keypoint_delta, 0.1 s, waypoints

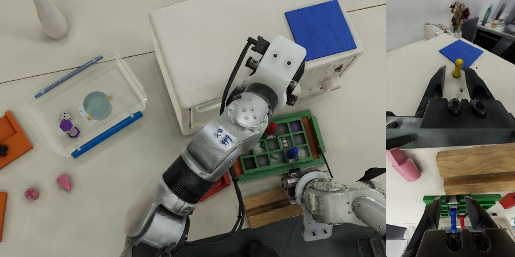R 193 793 121, -7 93 36, -98 -1 -18, 39. L 151 614 281, 49 40 77, 85 -2 -53, 31. Camera 819, 0 97 26, 100 0 0

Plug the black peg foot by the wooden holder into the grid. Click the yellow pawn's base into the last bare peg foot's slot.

R500501500461500492538500506 L502499500472499518525497485
